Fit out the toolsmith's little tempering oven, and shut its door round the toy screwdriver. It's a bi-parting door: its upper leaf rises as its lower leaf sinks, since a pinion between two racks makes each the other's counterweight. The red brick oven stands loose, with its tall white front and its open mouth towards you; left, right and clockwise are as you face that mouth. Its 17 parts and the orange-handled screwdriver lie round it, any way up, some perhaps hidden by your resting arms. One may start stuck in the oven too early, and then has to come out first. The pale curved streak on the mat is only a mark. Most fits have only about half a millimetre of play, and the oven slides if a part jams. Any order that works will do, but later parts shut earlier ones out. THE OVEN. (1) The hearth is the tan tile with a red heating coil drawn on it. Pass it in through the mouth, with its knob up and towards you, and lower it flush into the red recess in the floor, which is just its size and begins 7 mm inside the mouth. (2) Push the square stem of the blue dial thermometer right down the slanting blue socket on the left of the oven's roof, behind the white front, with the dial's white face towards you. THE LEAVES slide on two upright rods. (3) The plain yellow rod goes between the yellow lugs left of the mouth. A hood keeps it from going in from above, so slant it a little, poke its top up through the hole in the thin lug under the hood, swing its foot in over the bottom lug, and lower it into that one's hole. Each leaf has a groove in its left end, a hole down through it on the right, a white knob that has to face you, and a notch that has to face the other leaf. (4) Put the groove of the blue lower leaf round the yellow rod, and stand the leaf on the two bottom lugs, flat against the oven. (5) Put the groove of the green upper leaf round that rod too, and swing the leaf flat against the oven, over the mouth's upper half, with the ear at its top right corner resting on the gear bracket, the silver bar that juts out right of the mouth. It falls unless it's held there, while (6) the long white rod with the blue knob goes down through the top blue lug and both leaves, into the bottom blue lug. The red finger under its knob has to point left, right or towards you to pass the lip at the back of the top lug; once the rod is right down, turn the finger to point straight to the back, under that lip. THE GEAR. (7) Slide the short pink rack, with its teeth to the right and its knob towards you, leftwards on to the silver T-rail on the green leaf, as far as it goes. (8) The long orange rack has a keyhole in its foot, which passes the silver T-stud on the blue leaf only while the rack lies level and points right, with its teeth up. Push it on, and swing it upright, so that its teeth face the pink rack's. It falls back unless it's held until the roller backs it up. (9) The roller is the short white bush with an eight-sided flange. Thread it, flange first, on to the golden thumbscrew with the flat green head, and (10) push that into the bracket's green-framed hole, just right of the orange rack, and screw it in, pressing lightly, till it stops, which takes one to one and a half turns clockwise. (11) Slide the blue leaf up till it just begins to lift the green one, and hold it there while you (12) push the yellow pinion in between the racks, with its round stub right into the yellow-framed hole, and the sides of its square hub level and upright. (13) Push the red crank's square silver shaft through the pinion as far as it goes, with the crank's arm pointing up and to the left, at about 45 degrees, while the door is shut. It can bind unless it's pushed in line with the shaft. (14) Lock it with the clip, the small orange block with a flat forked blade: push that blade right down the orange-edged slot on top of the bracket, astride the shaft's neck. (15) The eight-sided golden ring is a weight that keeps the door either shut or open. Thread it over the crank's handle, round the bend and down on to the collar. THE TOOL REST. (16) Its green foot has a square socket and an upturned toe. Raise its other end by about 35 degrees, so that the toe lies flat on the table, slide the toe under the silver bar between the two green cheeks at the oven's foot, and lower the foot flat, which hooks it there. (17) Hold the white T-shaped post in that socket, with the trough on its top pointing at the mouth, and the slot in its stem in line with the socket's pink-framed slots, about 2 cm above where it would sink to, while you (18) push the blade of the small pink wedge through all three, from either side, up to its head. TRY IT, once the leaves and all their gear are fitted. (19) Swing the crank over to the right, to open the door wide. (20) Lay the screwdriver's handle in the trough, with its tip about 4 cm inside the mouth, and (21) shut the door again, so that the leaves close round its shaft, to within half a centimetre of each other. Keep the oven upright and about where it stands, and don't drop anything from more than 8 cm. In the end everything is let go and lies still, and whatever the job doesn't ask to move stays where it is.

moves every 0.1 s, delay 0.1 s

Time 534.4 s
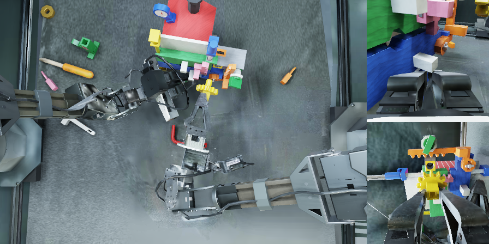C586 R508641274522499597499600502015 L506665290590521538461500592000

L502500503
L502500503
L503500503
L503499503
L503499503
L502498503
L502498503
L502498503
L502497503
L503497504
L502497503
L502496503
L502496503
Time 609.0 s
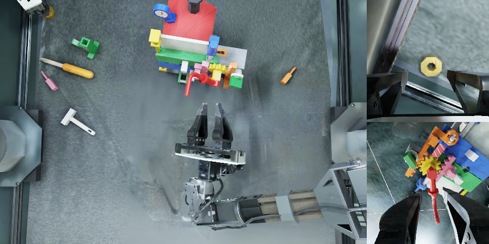C586 R512640267506498600418557506027 L401672338499600499453500588054

R505517437493484535500
R511520456491490540500
R514518473490495542500
R515517488489501543500
R515516496488504543500
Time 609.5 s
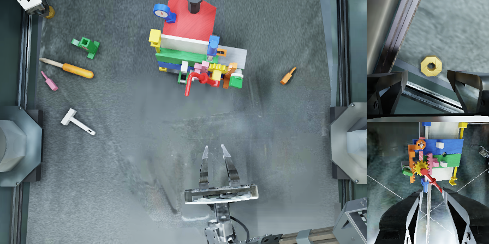C586 R515647248488507599401499488027 L401672338499600499453500588054

R516516501489507542500
R516516503489509542500
R517516506490511542505
R517516508491513542505
R518516511492515542500
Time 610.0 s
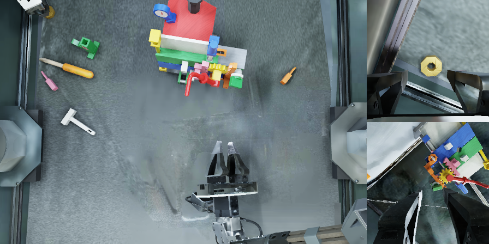C586 R521653250492518598424435506030 L401672338499600499453500588054

R519515511492516542500
R519515510493517542500
R519514508494517541500
R520514507496519541500
R520514507496520541500
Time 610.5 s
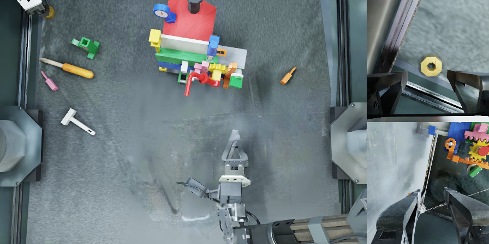C586 R528659255501529596485405528031 L401672338499600499453500588054

R521514507497521540500
R520514507498522540500
R521514508500523539500
R522513509501524539500
R522513511502526538500
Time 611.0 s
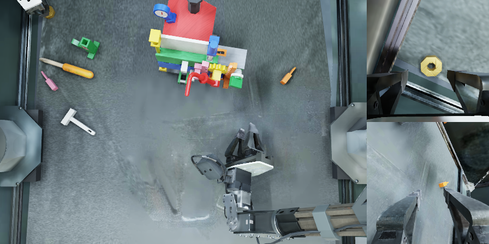C586 R536664260512537592554420525031 L401672338499600499453500588054

R523512512502527537500
R524512516504529534500
R525512518505531533500
R527511525507534530500
R529510529508535528500
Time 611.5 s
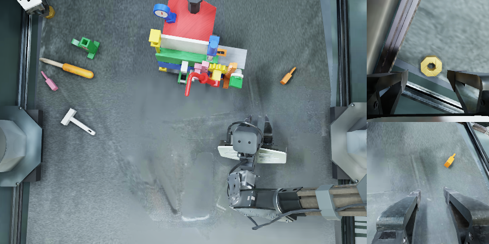C586 R545669268528545585593465488031 L401672338499600499453500588054

R531509534509535523500
R533508536508535519500
R530509532506526512500
R526510526504518506500
R516508512502508502500
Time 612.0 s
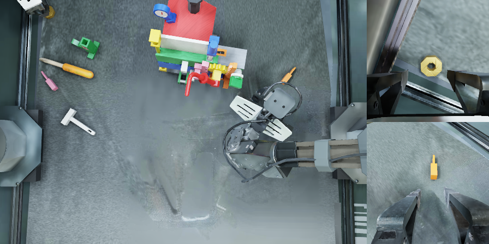C586 R557672284551550570581498442031 L401672338499600499453500588054

R508505503501503500500
R503504498
R503503497
R503503497
R503503497
R503503496
R502503497
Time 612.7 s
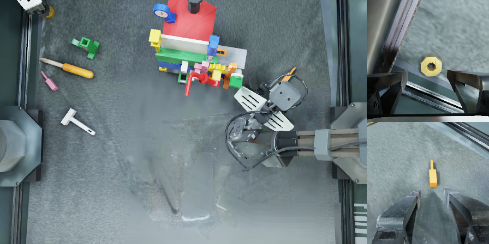C586 R559673287554550568578500438031 L401672338499600499453500588054

R502503497
R502502497
R502503497
R502503497
R502503497
R503502497
R503502497
R502503497
R502502497
R502502497
R502503497
R502503497
R502503497
R502502497
R502502497
R502502498
R502503498
R504504500
R505504502
R505504504
R506504505
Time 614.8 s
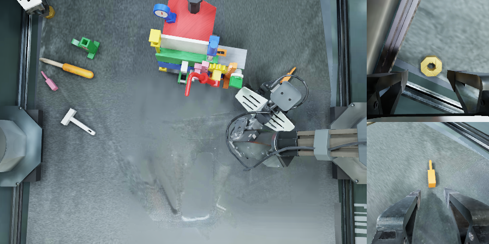C586 R560673287554550568579500438031 L401672338499600499453500588054

R506504506
R505504505
R505504505
R506504504
R506504504500500500500
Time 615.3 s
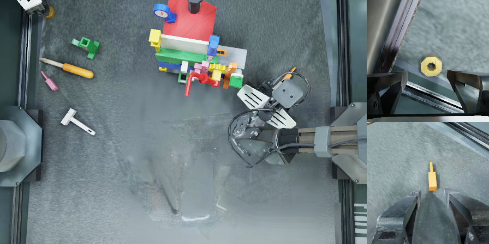C586 R561675289553550568579500438031 L401672338499600499453500588054

R506504505
R505503505
R504502505
R504503504
R505503504
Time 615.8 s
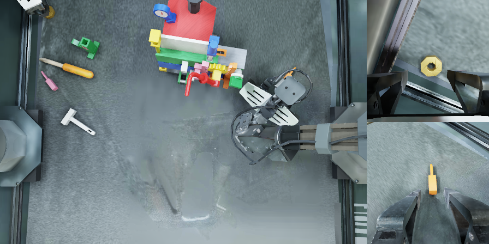C586 R563676290553550568579500439031 L401672338499600499453500588054

R505504505
R505504504
R505503503
R503502502
R503502501
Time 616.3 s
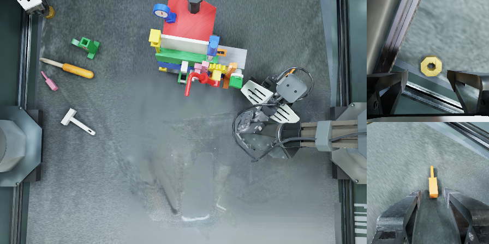C586 R564676292553551568579500439031 L401672338499600499453500588054

R503502501
R502501501
R502502500
R503501501
R503501500
R503501500
R502501501
R502501501
R503501500
R503502500
R502502500
R502502500
R502501501
R502501501
R503501500
R503501501
R503501500
R502501501
R502501501
R502501501
R502501501
R502501501
R503501500
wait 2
R501501500
R501502500
R501503500
R501503500
R501503500
R501503500
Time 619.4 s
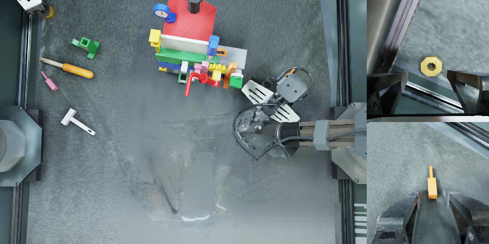C586 R564678292553550568579500438031 L401672338499600499453500588054

R501502500
hold
hold
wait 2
R501500500500500499468
R500500500500499500468
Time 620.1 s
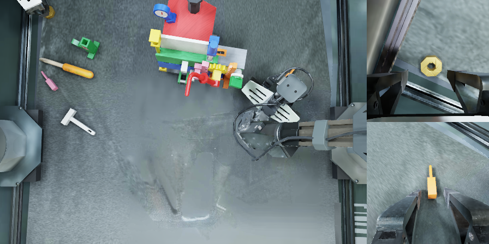C586 R565678292553550568579500439025 L401672338499600499453500588054

R500500500500499499481
R500500500500500500490
R500500499500500500490
R501500499500500500490
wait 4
R499490499
R499480500
R500468497498503506490
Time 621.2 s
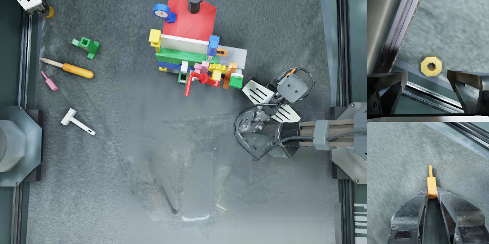C586 R565677292553550568579500439011 L401672338499600499453500588054

R501461495495507512490
R502457489491513523490
R502455485489517531490
R494457485487519536490
R486459486486519537490
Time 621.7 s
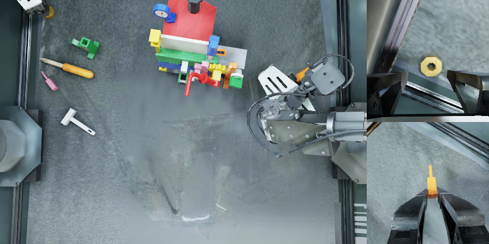C586 R566660288545571554566514426011 L401672338499600499453500588054

R475458492485520538490
R464454497485520539490
R453451504486519538490
R446449509487519538490
R440450514488517536490
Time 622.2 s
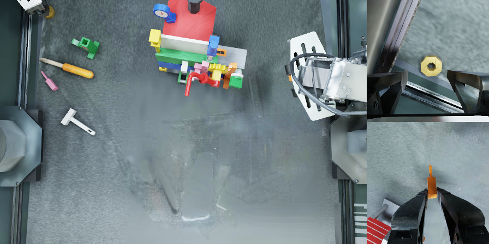C586 R554642285510597524528521406011 L401672338499600499453500588054

R437451517489516534490
R434456520490515532490
R433460521490515531490
R439475520491514528490
R446489518492512525490
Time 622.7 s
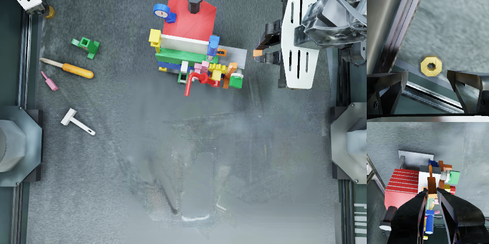C586 R529625292469594509496509400011 L401672338499600499453500588054

R461502513495508518490
R472508510498505512490
R485508504499502506490
R492503502
R495499502
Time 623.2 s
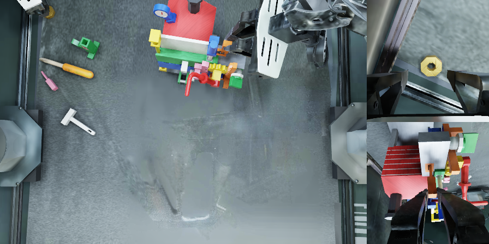C586 R517627295452587507485500401011 L401672338499600499453500588054

R496498502
R496497502
R496498502
R496498502
R496498502
R496498502
R496497502
R497497502
R497497502
R497497502
R497496502
R497497502
R497496502
R497497502
R497497501
R497497502
R497497502
R497497501
R497496502
R497497502
R497497501
R497496502
R496496502
R496497502
R495496502
R494496502
R494496503
R494496503
R495496502
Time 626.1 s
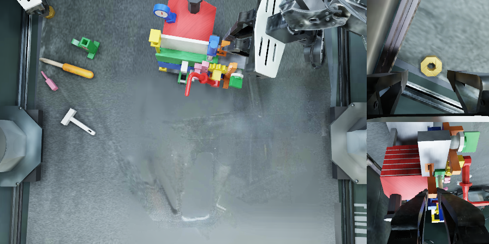C586 R516627295452587507485499401011 L401672338499600499453500588054

R495496503
R496496502
R495496502
R495495501
R496495501
R496495502
R496495501
R496495502
R496495502
R496495501
R496495502
R496495501
R496495501
R496495501
R496495501
R496495501
R496495501
R496495502
R496495501
R496495501
R496495501
R496495501
R496496502
R496495501
R496495501
R495496502
R495496502
R495496502
R495496502
R495497501
R495497502
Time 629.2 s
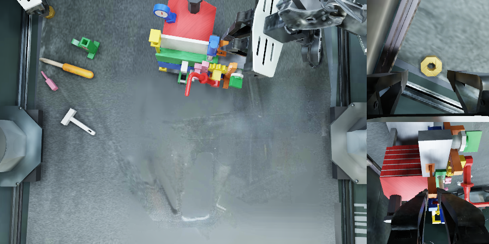C586 R516628296452587507485499401011 L401672338499600499453500588054

R496497502
R496498501
R497499501
R496499501
R496500501
R497502501
R500500500500500500490
R500500500
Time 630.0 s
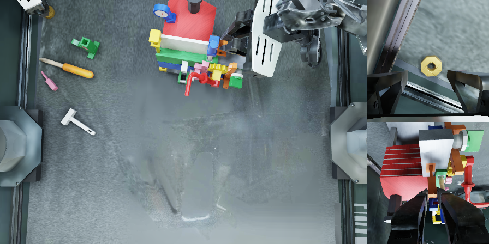C586 R516629296451587507485499401011 L401672338499600499453500588054

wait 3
R498499500
hold
R499500500
R499501499500499501490
hold
R499501500
R499501500
R499502499
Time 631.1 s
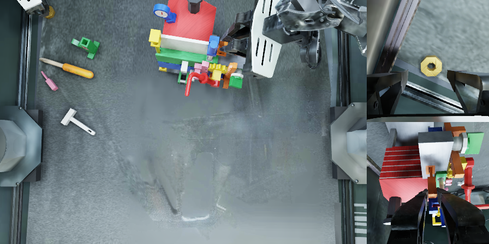C586 R516629296451587507485499401011 L401672338499600499453500588054

R499502499
R499502499
R499502499
R499502500
R499503499
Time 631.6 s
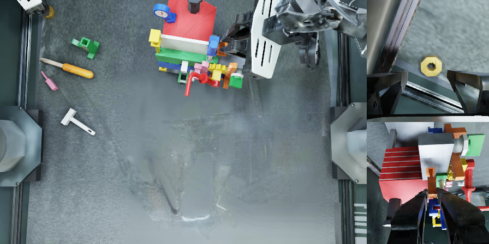C586 R516630296451587507485499401011 L401672338499600499453500588054

R499503499
R499503499
R498502499
R499504500
R499503500
